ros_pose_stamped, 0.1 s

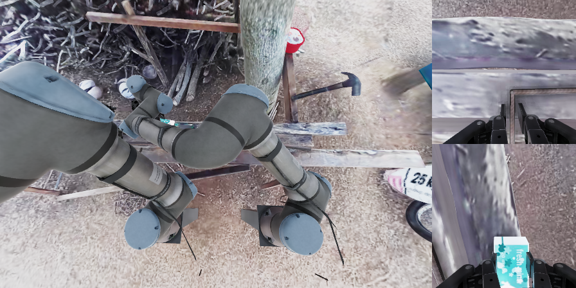R 523 351 -21, 0 0 -100, 98 -20 0, 41. L 406 561 14, 0 0 -100, 2 -100 0, 21. Camera 76 9 754, 38 2 -93, 3 -100 -2
right_pose: {position: {x: 0.5226, y: 0.3513, z: -0.0212}, orientation: {x: 0.775, y: 0.632, z: -0.003, w: 0.001}}
right_gripper: {position: 0.0406}
left_pose: {position: {x: 0.4057, y: 0.5606, z: 0.0141}, orientation: {x: -1.000, y: -0.010, z: 0.002, w: 0.000}}
left_gripper: {position: 0.0206}

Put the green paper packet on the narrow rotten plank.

right_pose: {position: {x: 0.5225, y: 0.3513, z: -0.0203}, orientation: {x: 0.775, y: 0.632, z: 0.001, w: 0.003}}
right_gripper: {position: 0.0005}
left_pose: {position: {x: 0.4057, y: 0.5606, z: 0.0119}, orientation: {x: -1.000, y: -0.011, z: 0.002, w: 0.000}}
left_gripper: {position: 0.0208}
